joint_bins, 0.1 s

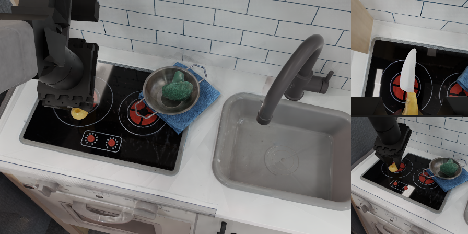R joints 9 107 69 -28 0 1, 381 61 42, 40 6 -91, 14 -99 0, 24. Camera 103 -165 597, 47 10 -88, 21 -98 0

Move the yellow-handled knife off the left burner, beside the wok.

117 125 122 130 123 118 56
